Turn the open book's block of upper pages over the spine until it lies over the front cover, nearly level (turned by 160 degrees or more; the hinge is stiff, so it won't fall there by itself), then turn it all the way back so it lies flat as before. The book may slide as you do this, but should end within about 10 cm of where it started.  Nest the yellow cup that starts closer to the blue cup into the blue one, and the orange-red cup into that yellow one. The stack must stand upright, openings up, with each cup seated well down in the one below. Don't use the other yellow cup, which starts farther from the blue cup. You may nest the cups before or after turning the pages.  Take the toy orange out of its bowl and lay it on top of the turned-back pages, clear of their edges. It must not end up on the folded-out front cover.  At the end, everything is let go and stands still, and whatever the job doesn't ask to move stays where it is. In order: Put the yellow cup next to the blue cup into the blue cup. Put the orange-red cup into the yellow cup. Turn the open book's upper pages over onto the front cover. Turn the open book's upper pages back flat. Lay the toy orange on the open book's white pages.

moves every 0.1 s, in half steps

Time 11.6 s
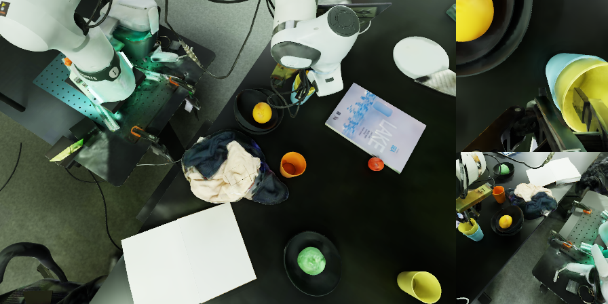C572 R563684364507599512549486586034e468547358

hold
hold
hold
hold
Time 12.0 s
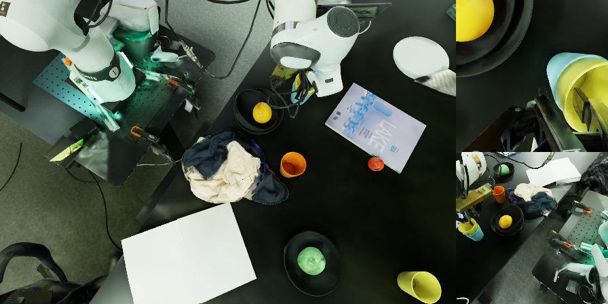C572 R563684363507599512550486586034e468547358

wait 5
R500476502
R500452502
R495422485496500504506
R487400471493500507506
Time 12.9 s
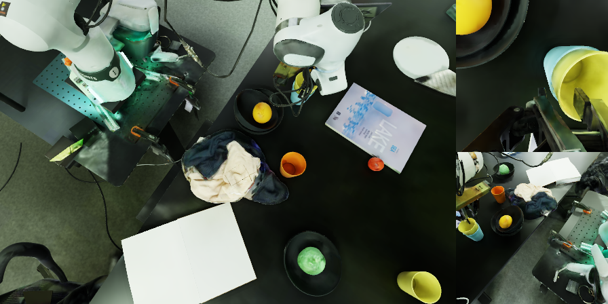C572 R565680363507599512550486585038e467546358

R473410425487502511500
R465432384483504512500
R456462353479504514500
R455484343478504516500
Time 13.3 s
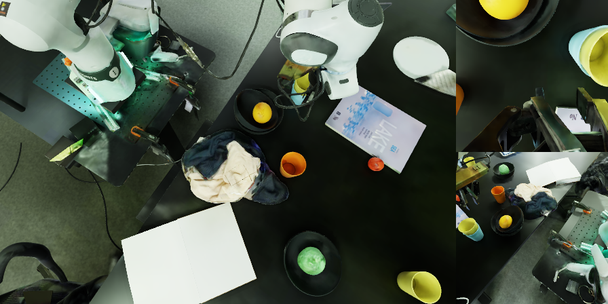C572 R563670347503600505553494585040e463542358

R457498343478504516500
R461504344480502516500
R468510354483502514500
R473518365483500514500
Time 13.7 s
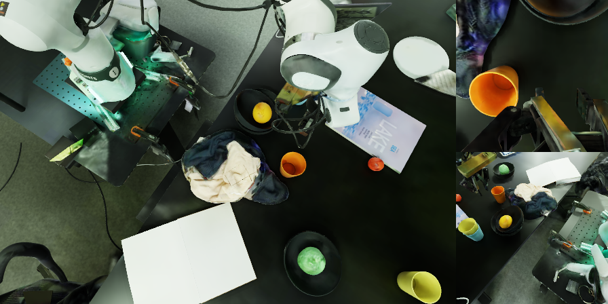C572 R557671324497600495557506582040e463543354

R478526389487498513500
R482530412489498511500
R489530445493496509500
R491528465495494508500
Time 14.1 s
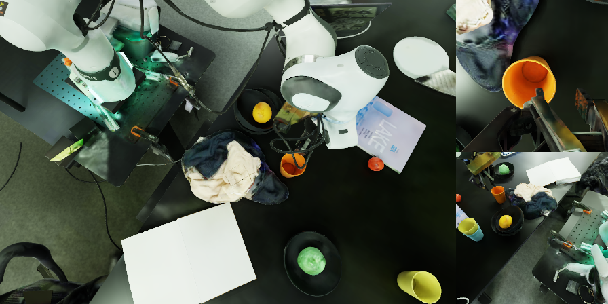C572 R555675312494599490558512581040e465546352

R494518481497494506500
R495510487498494504500
R495502487498494504500
R495498487498494502500
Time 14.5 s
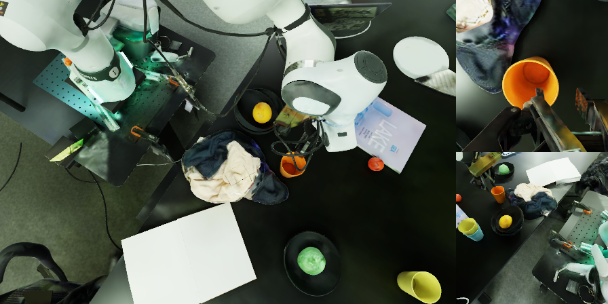C572 R555677312493599490558513581040e466548351

R495498489498494502500
R493498489498494504500
R493498491
R495498493
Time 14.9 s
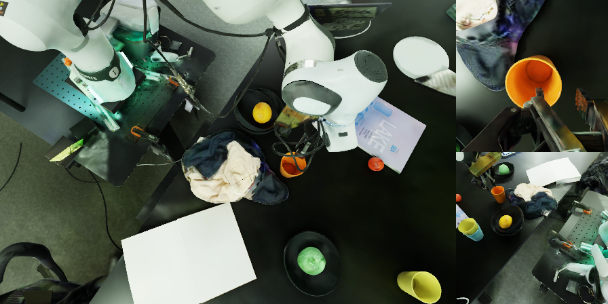C572 R555677311492599488556514582040e466548351

R496498496
hold
hold
R500500504
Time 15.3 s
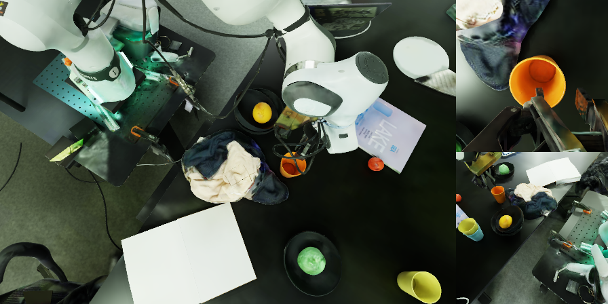C572 R554676310492599488555515582040e466548351

R502502504
R502502504
hold
hold
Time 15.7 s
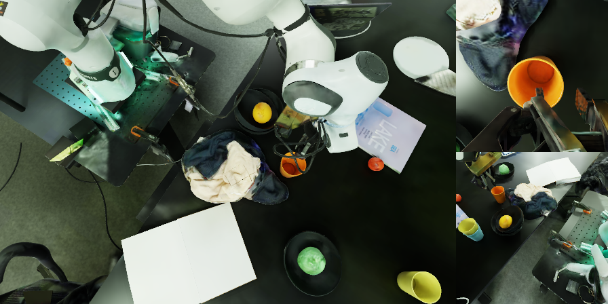C572 R554676310492599488555514582040e466548351

R508526499
R514552497
R516574498
R516586498
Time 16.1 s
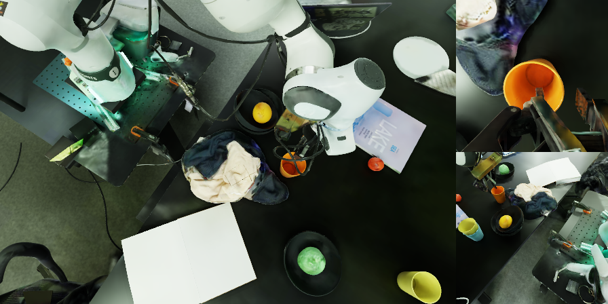C572 R555682311490599489555515582040e468551350

R516574496
R515556495
R510528497499502494500
R506508499499502494500
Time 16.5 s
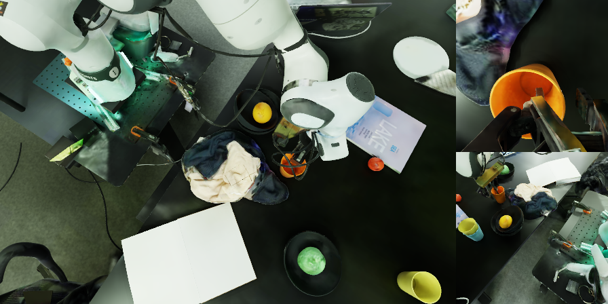C572 R555691311489599489554515583040e472557349

R506498499499502494460
R506496499499502494460
R506496501499502494463
R504496500499502494473
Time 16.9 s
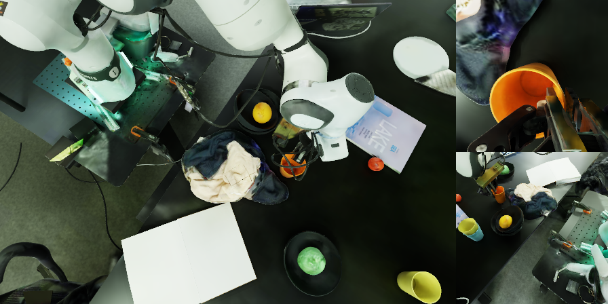C572 R555691310490599489554514583011e472557349

R504496500498502496484
R500498502498502496493
R498498502498502498495
R496498502500502498495
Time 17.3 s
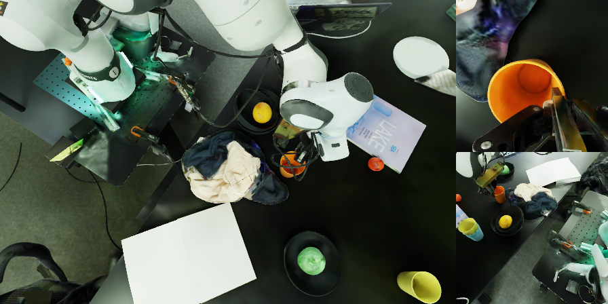C572 R556691310492599489555514583005e472557349

R494498501500502500495
R494498501
R494498501
R494498501
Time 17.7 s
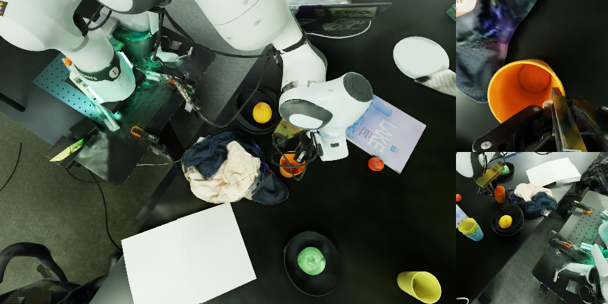C572 R556691310492599489555514582005e472556349

R496498502
hold
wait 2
R502474500
R502450500
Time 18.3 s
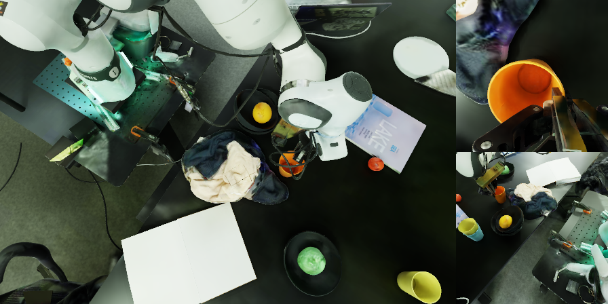C572 R556690310492599489555513582005e471555349

R500412500
R496380502
R492360503
R489352507
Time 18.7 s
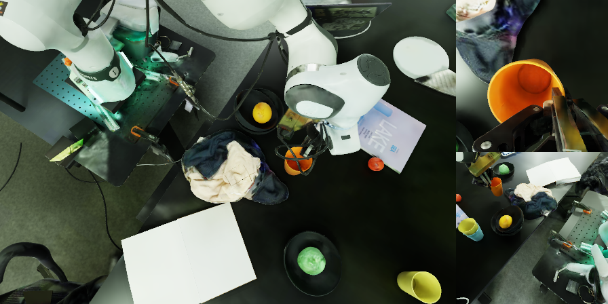C572 R557675309493599488556514581005e466548350

R495362532502502504495
R503378557504506504495
R515420598504514504495
R528458631504524502495
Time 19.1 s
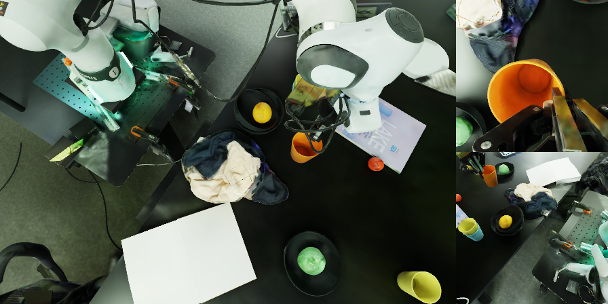C572 R558657316493599488560514579005e461540355

R536488652504528502495
R541504659504530502495
R544508655504532504495
R546508649504532504495
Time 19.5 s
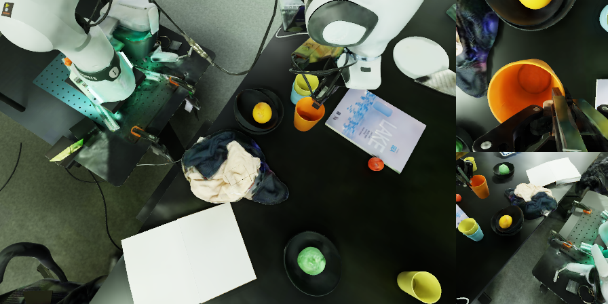C572 R563655340491599488570514570005e462540362

R553508646506532505495
R559510644506532503495
R559512636506530503495
R556512628504528504495
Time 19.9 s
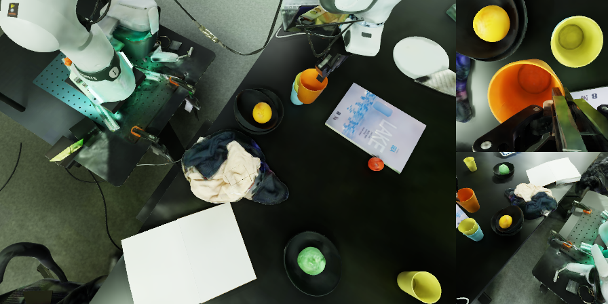C572 R568655361490599490580513558005e465542368

R550514607504524504495
R546516591504522504495
R536522562506516505495
R528526541506510505495
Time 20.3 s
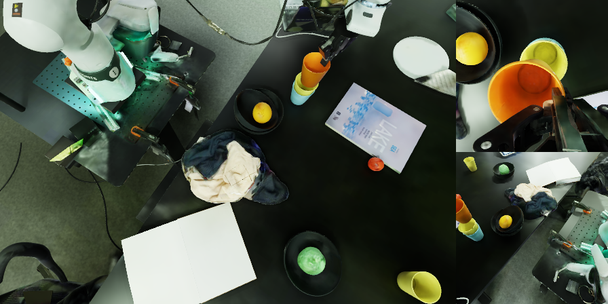C572 R573656373490599491585514551005e468546373

R522522524506506505495
R517518516506504505495
R515512515506502505495
R513508515506502505495
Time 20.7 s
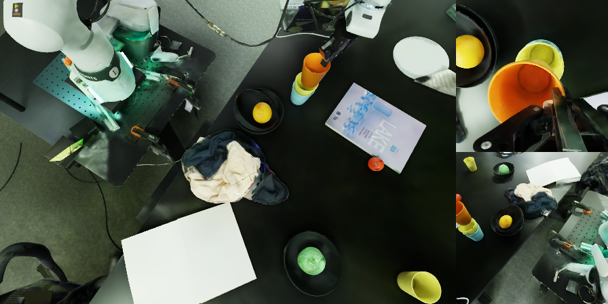C572 R573658373489599491586514550005e470548373

R513506515506502505495
R513506515506502505495
R513506511
R513504509
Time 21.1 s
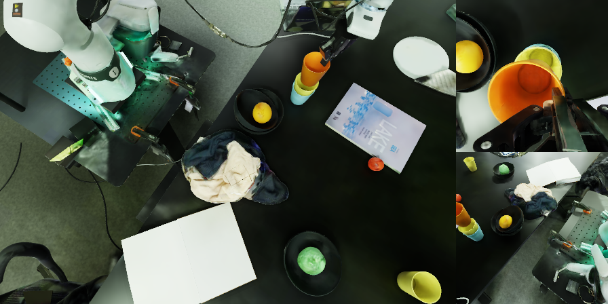C572 R574659375487599493586514548005e471549373

R512500505
R506496501
R502494498
R498494496
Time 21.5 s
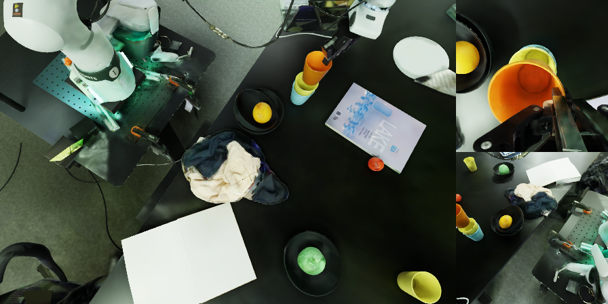C572 R575659375487599494586514549005e472551373

R496496496
R496498496
R496498498
R496498500
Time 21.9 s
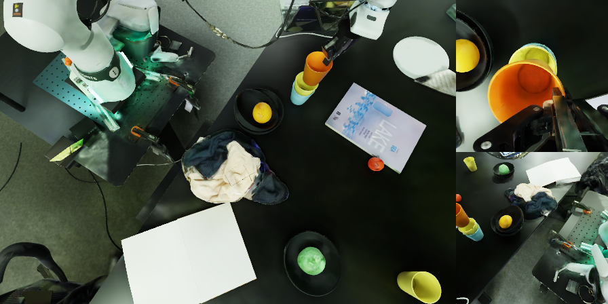C572 R575659375487599494586514549005e472551373

R496498500
R496498502
R496498500
R496498500
R496518498
R496538498
R496560498
R502576498
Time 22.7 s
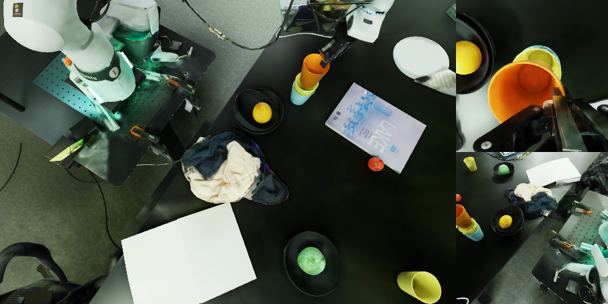C572 R574662375486599493586516549005e473552373

R508580499
R510576501
R510562501
R510550501
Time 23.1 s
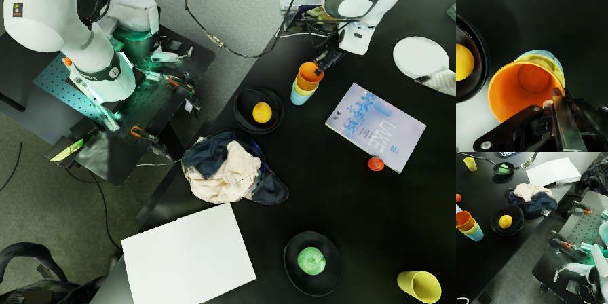C572 R573672375485599493585516549005e475555373

R510534501
R508522501
R506514501
R504512500
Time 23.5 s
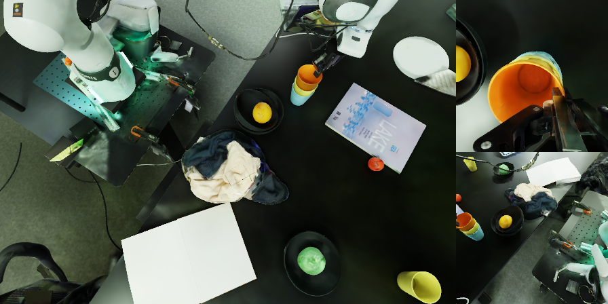C572 R573674375486599494585516550005e476556373

R504512500498500496529
R504512500498500496529
R504510500498500496527
R504510498500500496517
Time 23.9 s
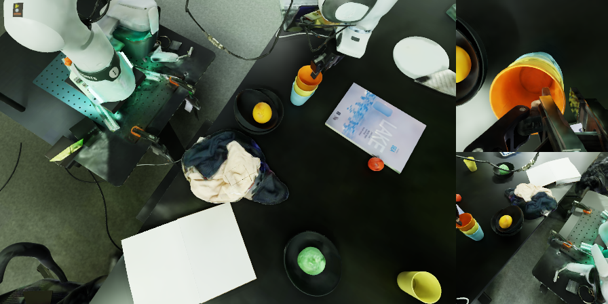C572 R573674375486599493585516550030e476556373

R506510499501500494507
R504508498
R502506498
hold
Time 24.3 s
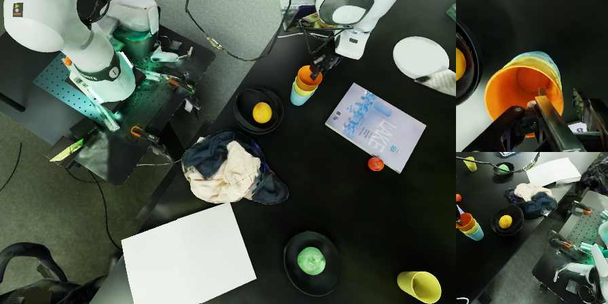C572 R574676375488599494586514550034e476556373

hold
hold
R500496498
hold
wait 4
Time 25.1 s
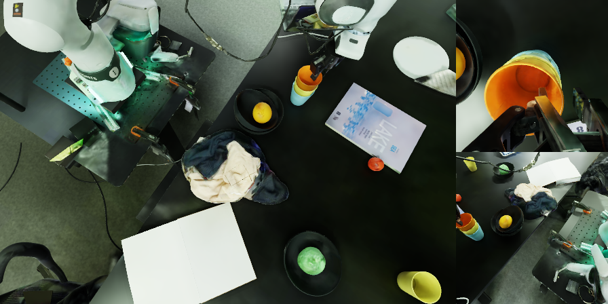C572 R574675374488599494586513550034e475556373

hold
hold
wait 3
R498474500
R498448500
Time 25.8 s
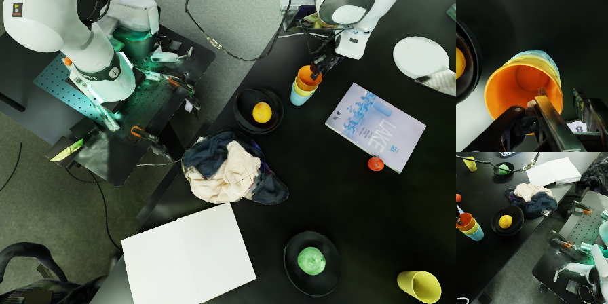C572 R574674375489599494586513550034e475555373

R485418491504502504500
R467398483507504507500
R430424455513506509500
R396456434519506512500
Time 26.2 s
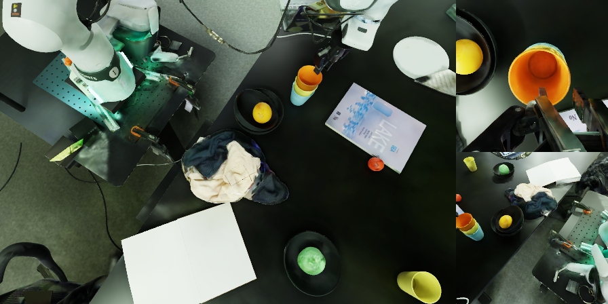C572 R571662370487599495587514548034e470549370

R369492419525504512500
R355510414527504513500
R357516416529506507500
R361514421530506503500
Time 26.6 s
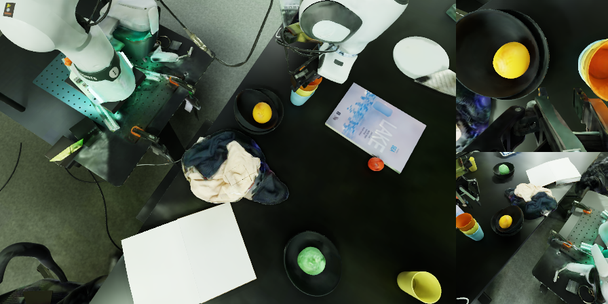C572 R551664355479598507587515546034e462540363

R365510423530506499500
R369506423531506495500
R371506423529506493505
R373506422529508489505
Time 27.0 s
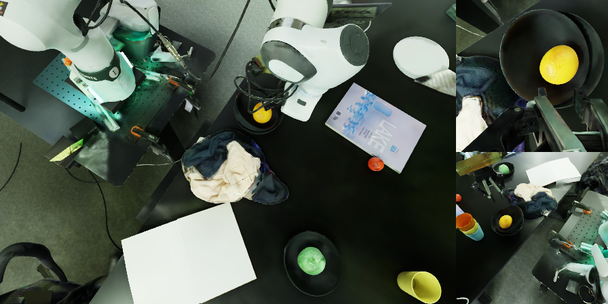C572 R530666342479595521589510545037e452533356

R377506420527508487505
R379506416526508484500
R382506414524508482500
R384506413524510480500
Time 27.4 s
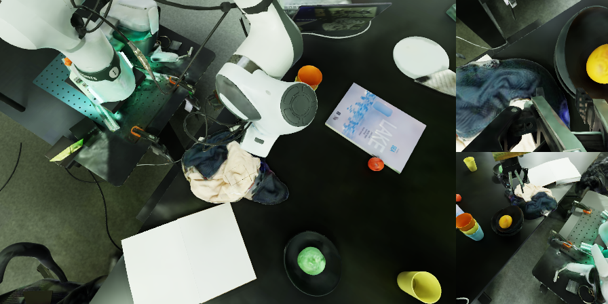C572 R510669328483593534591501542039e443529350

R386506411522510476500
R388506409521510474500
R390506407519510472510
R392506405517510471510
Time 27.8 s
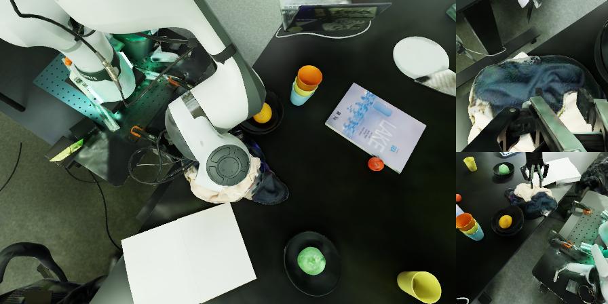C572 R490671314494589545592488537046e436527345

R392506405515512469508
R393506403515512469500
R393506403513512467500
R395506402513512467500
